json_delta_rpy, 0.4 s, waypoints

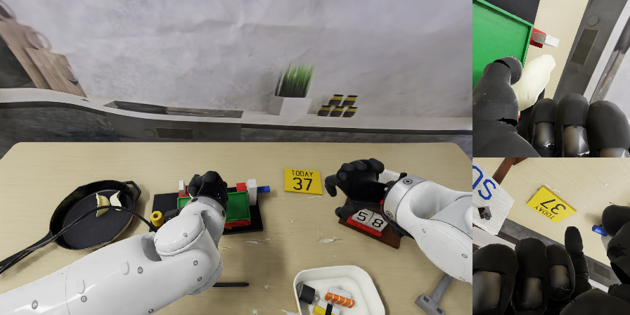R 475 -227 152, 0 26 -97, -100 -1 0, 30, tips -42 -143 187, -24 -179 187, -26 -129 97, -21 -133 86, 2 -125 79. L 519 85 100, 30 43 -85, 95 -25 20, 15, tips -29 136 199, -12 155 191, -20 121 110, -9 124 99, -1 121 84. Camera 163 -12 615, 70 1 -72, 0 -100 -1

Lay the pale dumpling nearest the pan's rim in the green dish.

{"right": {"position": {"x": 0.8, "y": -0.2, "z": 0.1}, "rotation": {"roll": -0.2, "pitch": 0.0, "yaw": 0.0}, "thumb": {"thumb_x": 0.0, "thumb_y": 0.4, "thumb_z": 0.2}, "index": {"index_x": -0.1, "index_y": -0.2, "index_z": 0.1}}, "left": {"position": {"x": 0.0, "y": 0.0, "z": -16.0}, "rotation": {"roll": 0.1, "pitch": 0.1, "yaw": 0.1}, "grip": 0.00, "thumb": {"thumb_x": -0.1, "thumb_y": -0.4, "thumb_z": 0.2}, "index": {"index_x": -0.4, "index_y": 0.7, "index_z": 0.4}}}
